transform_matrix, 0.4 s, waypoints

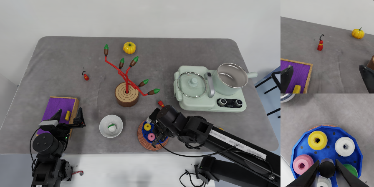R 172 -98 118, 26 31 -91, 76 -65 0, 22. L 243 288 132, 98 -5 -19, -1 -97 22, 91. Camera 0 6 770, 46 -4 -89, -1 -100 4
right matrix: 0.591 0.764 0.260 0.172 0.697 -0.645 0.312 -0.098 0.406 -0.003 -0.914 0.118; gripper: 0.022
left matrix: 0.199 -0.007 0.980 0.243 0.217 -0.975 -0.051 0.288 0.956 0.222 -0.193 0.132; gripper: 0.091

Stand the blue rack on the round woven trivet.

right matrix: 0.600 0.753 0.272 0.172 0.686 -0.659 0.309 -0.098 0.411 0.001 -0.912 0.104; gripper: 0.000
left matrix: 0.200 -0.007 0.980 0.243 0.216 -0.975 -0.051 0.288 0.956 0.222 -0.193 0.132
